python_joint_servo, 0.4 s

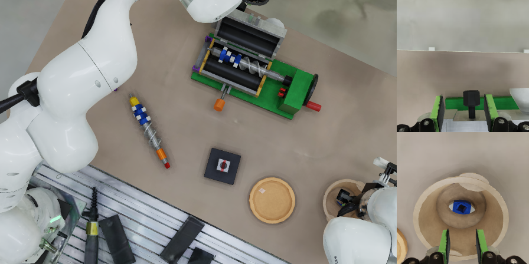R joints 19 -20 -12 -148 -5 127 12, 405 -364 94, 0 0 -100, -1 -100 0, 32. L joints -12 43 -19 -54 19 106 -31, 749 126 177, 21 1 -98, 6 -100 0, 50. Camera 275 16 1325, 10 5 -99, 44 -90 0
right.servo_j([0.326, -0.354, -0.207, -2.578, -0.091, 2.213, 0.214])
right.gripper.move(0.032)
left.servo_j([-0.203, 0.755, -0.325, -0.944, 0.328, 1.847, -0.546])
left.gripper.move(0.050)

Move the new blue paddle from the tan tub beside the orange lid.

right.servo_j([0.334, -0.337, -0.210, -2.563, -0.090, 2.215, 0.189])
